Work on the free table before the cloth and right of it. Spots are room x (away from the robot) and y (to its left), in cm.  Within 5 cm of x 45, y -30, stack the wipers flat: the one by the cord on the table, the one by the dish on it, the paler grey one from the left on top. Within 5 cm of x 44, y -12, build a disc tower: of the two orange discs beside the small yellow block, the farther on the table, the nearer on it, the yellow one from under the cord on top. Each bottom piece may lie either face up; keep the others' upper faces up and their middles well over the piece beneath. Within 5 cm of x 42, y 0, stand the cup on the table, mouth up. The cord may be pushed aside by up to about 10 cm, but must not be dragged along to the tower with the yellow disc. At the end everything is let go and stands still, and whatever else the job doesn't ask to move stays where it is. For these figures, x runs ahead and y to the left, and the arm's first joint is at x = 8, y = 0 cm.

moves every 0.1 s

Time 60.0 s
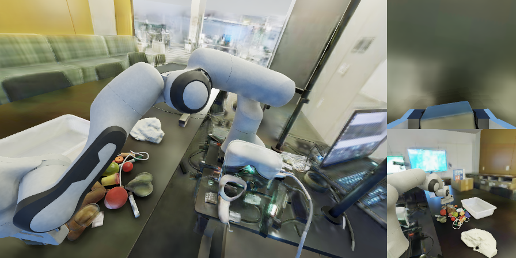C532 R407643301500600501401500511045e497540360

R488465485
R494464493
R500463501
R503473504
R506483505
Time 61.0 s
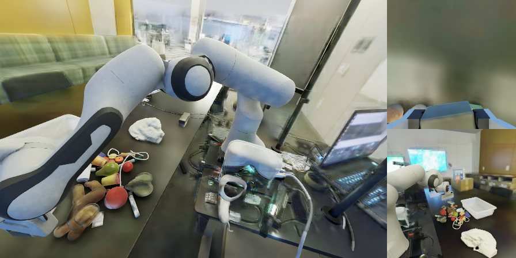C532 R405630300500600502401500510045e496532361

R501497498
R500497499
hold
hold
hold
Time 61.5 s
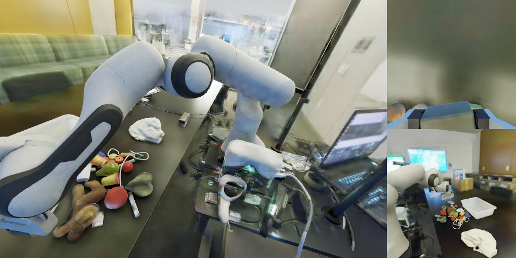C532 R405629300500600501401500510045e496531361

R500502498
R500501498
hold
hold
hold
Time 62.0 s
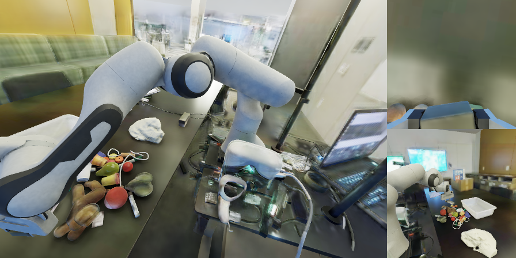C532 R405629300500600501401500510045e496530362

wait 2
R506495512500501500500
R512490524
R516486531500502500500
R522482541
R527479546501503499500
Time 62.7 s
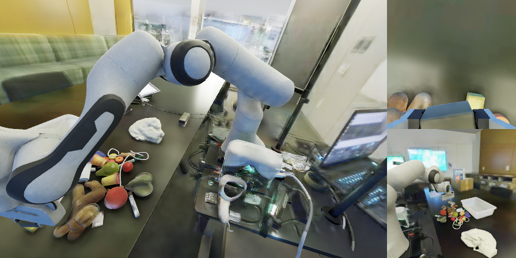C532 R407628307499600499401499511045e495522366

R530479548502503499500
R533481549502503499500
R534482550502503499500
R534484549502503499500
R533484549502503499500
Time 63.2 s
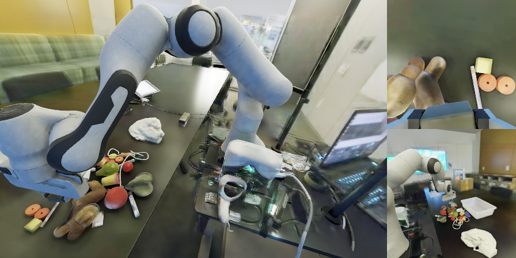C532 R415623323501600499401501514045e497505375

R532485549501503500500
R531485548501503500500
R531485548
R531484548501502500500
R530484547
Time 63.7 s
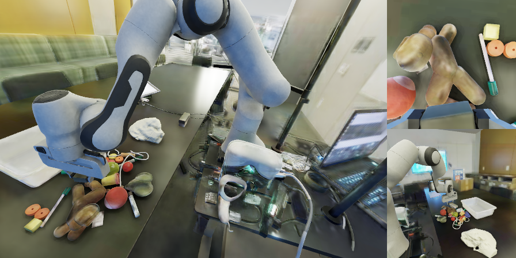C532 R424620339501600499402501517045e501493383

R530484547501502501500
R530484546
R529484546501502501500
R529484546
R528484546501502500500
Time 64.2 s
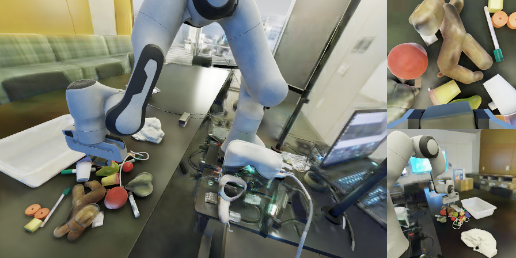C532 R433616355501600499402501520045e507484391

R528484546
R528484545501502500500
R528484545
R528484544500502501500
R528483544
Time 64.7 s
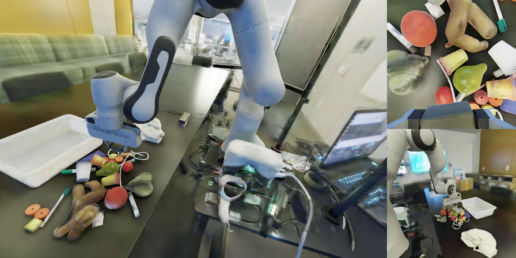C532 R441613372501600500403501523045e514477397

R527483544500502501500
R527483543500502501500
R527484542500502501500
R527484542500502501500
R527485541500502500500
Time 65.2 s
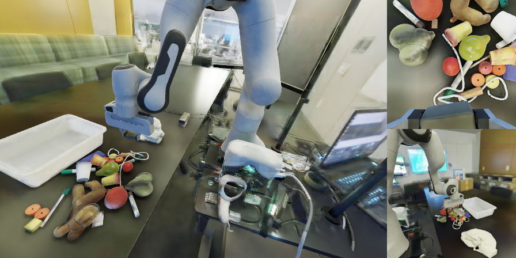C532 R449609388501600499403501525045e521471403

R527486541501502500500
R526486541501502501500
R526487541500502501500
R526488541500502501500
R526490542
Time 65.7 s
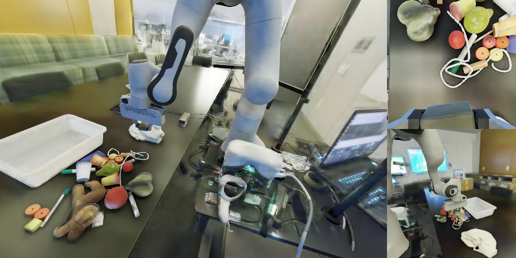C532 R458607404502600499404502528045e528466407

R526491542500502501500
R526492542501502501500
R525493542501503501500
R525493542
R524494542
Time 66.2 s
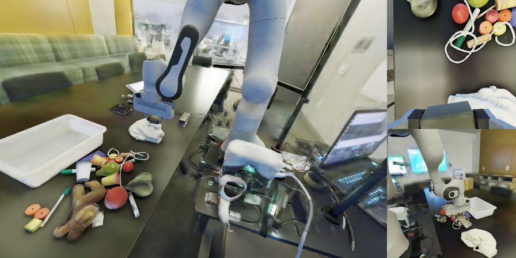C532 R467606420502600499405502531045e533464411

R524494543501502501500
R524494543
R524495543500502501500
R524496543500502501500
R524498543501502501500
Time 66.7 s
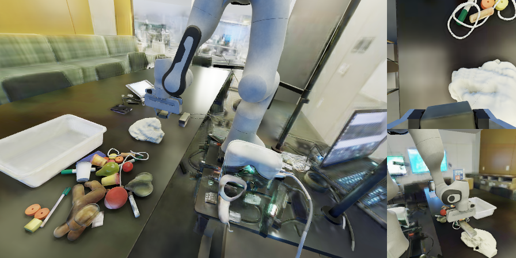C532 R475606437501600499406502533045e537463415

R524500543501502501500
R523502541501502501500
R523505541501502500500
R522509540500502500500
R521514540500502500500
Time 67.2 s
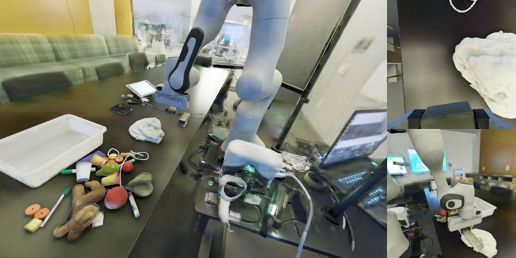C532 R484607452501600500407501536045e540464420

R519519540
R518524540500502501500
R516527541
R514529543500502500500
R514530544
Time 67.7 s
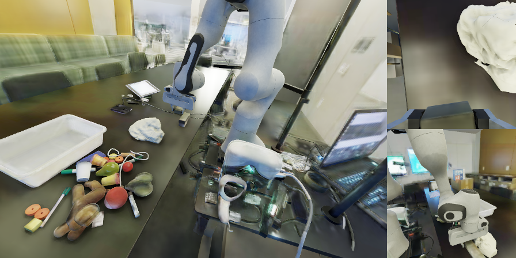C532 R493612466500600500408501540045e540467428

R513530545500501499500
R513530545
R513530545500500500500
R508524534
R506526529
